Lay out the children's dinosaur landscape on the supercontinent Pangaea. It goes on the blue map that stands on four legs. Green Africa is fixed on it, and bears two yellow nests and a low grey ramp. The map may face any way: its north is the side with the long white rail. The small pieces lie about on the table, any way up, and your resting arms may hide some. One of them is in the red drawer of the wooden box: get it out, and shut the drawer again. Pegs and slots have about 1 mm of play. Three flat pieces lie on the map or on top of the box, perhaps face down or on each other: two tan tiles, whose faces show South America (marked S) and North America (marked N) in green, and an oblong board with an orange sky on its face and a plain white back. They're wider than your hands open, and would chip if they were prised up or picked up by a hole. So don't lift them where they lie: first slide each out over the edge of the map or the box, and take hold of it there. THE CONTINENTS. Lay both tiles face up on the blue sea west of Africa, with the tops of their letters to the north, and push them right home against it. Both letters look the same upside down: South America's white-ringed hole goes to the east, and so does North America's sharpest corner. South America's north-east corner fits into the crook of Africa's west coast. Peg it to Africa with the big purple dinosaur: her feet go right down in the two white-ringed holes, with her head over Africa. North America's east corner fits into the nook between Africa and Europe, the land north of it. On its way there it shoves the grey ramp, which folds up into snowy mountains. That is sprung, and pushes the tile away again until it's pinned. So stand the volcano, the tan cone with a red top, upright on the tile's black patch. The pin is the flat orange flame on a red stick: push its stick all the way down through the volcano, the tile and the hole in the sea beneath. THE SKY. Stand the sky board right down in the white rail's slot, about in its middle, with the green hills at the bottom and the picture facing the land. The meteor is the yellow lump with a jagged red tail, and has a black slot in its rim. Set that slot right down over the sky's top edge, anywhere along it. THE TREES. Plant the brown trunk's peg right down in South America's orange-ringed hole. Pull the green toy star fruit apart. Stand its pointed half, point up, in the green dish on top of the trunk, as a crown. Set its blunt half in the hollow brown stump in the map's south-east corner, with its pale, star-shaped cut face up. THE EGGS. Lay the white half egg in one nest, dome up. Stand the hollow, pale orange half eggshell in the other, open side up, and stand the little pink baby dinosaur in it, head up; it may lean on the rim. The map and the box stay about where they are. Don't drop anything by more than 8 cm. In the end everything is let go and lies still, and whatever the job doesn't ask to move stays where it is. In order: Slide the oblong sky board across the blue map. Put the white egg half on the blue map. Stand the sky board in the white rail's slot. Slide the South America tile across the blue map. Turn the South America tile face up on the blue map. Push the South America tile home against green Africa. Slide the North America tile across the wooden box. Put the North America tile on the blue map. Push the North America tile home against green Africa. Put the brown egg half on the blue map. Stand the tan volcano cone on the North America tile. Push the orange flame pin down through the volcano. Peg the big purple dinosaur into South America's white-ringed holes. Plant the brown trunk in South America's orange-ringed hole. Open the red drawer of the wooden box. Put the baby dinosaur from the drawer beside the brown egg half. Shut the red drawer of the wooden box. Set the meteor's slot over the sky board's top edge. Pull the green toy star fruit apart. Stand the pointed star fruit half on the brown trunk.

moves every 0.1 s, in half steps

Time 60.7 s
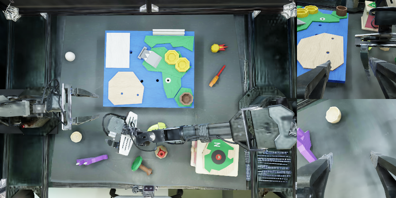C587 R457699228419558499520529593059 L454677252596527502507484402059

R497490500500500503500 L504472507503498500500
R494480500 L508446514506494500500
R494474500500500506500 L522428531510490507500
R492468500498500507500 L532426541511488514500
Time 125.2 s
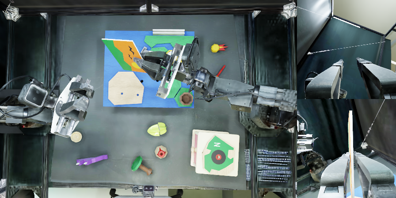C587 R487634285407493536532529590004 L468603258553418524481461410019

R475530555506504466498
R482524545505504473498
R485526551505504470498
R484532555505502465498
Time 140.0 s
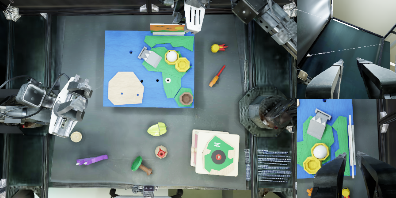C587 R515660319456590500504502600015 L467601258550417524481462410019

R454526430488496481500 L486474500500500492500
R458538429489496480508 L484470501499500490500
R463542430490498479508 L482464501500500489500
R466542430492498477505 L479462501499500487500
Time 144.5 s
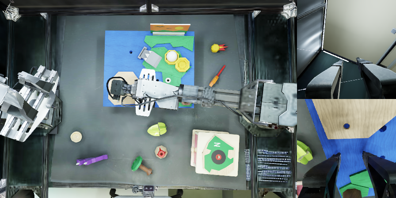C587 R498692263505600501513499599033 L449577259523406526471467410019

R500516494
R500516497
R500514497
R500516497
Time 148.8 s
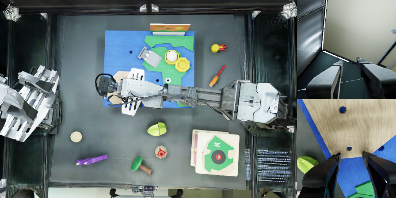C587 R487692264505600500522499597033 L449577259523406526471467410019

R487504493500506500500
R489504494
R489504494500504500500
R487504496500504500500
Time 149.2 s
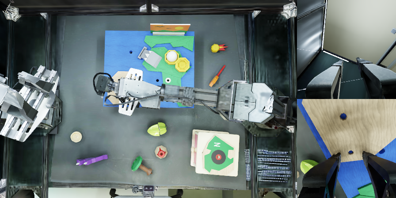C587 R485692263504600500526499597033 L449577259523406526471467410019

R487504496499504499500
R487504496499504499500
R489504494
R490502496500504500500
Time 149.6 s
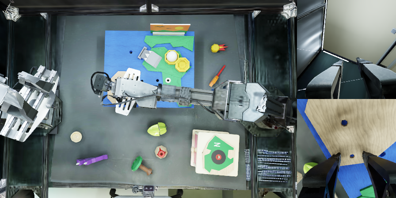C587 R483692263505600500528499596033 L449577259523406526471467410019

R490502496
R489504494500504500500
R489504497500504500500
R490502496499504499500
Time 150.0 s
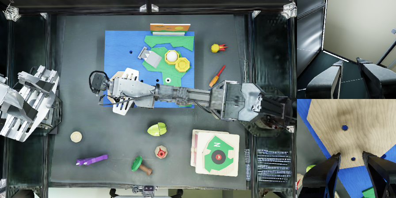C587 R482692263504600500531499595033 L449577259523406526471467410019

R490502496499504499500
R489502497500504500500
R489500497500504500500
R489502497500504500500
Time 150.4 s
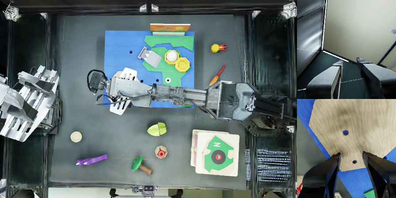C587 R479692264505600500534499594033 L449577259523406526471467410019

R490500498
R490502496500504500500
R490500496
R490504496500504500500
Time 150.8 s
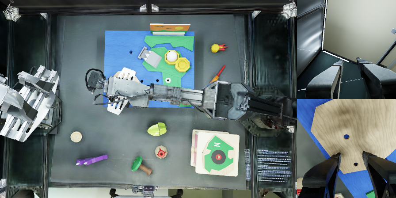C587 R478692264505600500536499593033 L449577259523406526471467410019

R490504496
R490504496499504499500
R490506496
R494508497
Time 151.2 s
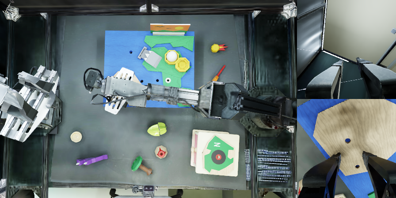C587 R476692264505600499538499592033 L449577259523406526471467410019

R497506497
R500508497
R500508497
R500508497
R500506497
R500506497
R500506497
R500500500
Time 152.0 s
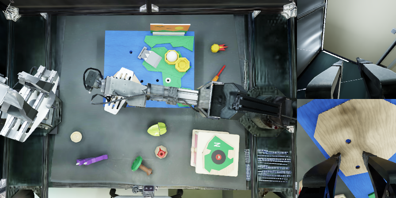C587 R476692264505600499538499592033 L449577259523406526471467410019

hold
hold
hold
hold
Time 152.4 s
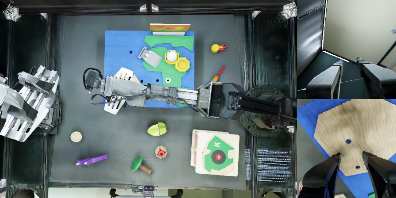C587 R476692264505600499538499592033 L449577259523406526471467410019

R513478496
R526456492
R550444491500488500500
R565434495500476503500
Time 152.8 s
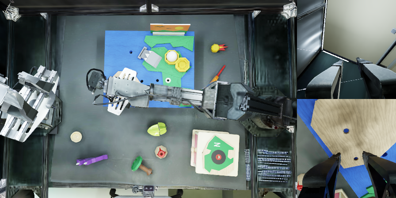C587 R481689263507600499535499594033 L449577259523406526471467410019

R552442496500478506500
R555462499501480504500
R559482501500480503500
R558486502500480503500
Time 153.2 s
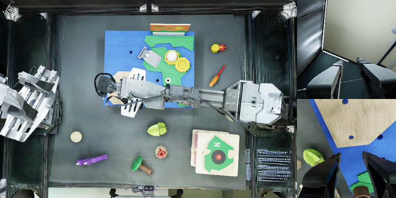C587 R490686262506600499523500597033 L449577259523406526471467410019

R545486503500484503500
R531496503501490501500
R521504505501494501500
R518508504
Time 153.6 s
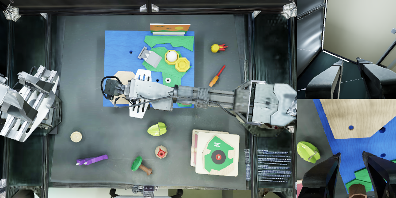C587 R494687261506600499518500598033 L449577259523406526471467410019

R514504506500496503500
R514500506
R513500507501496501500
R513502507
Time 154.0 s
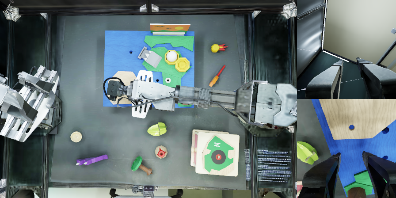C587 R495690261506600499516500599033 L449577259523406526471467410019

R511500506
R510494507
R507488507
R507488507
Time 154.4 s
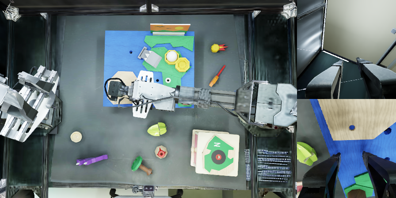C587 R496692261506600499516500599033 L449577259523406526471467410019

R508488506
R507486507
R506488506
R504494504
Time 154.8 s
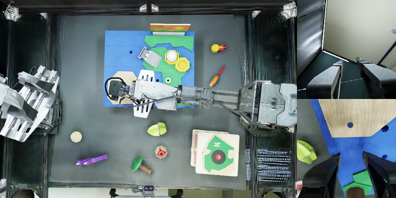C587 R496690262505600499515500599033 L449577259523406526471467410019

R503498503
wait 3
R500506500
R497510503
R496512501
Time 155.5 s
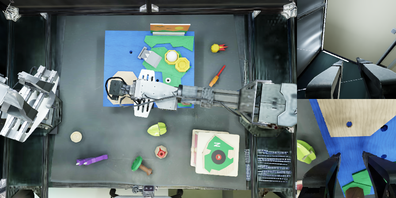C587 R497690262505600500515500599033 L449577259523406526471467410019

R497516503
R497522503
R500524503
R500526500
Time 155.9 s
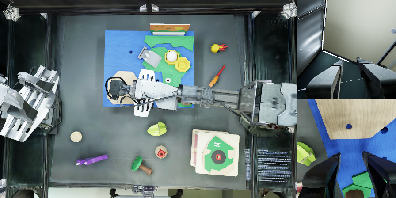C587 R496691262504600500515500599033 L449577259523406526471467410019

R500528500
R500528500
R500530500
R500532500
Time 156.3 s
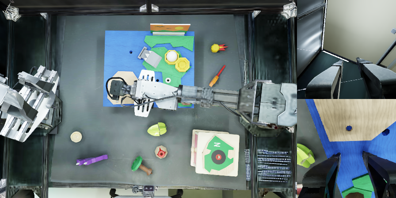C587 R496693262504600500515500599033 L449577259523406526471467410019

R500532500
R500534500
R500500500500500500500
hold
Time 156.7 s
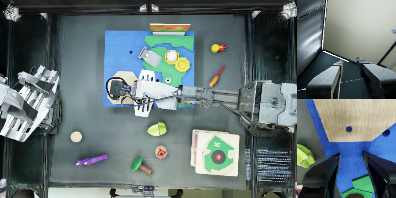C587 R496694262503600500515500599033 L449577259523406526471467410019

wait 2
R497502500
R493502501
R490504501
R486504503
R486506503
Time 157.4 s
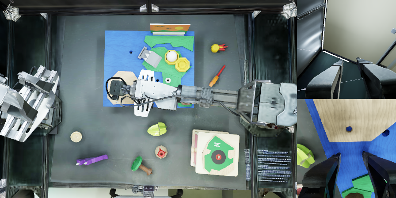C587 R496693262504600500515500599033 L449577259523406526471467410019

R490506501
R490506501
R490506501
R490504501
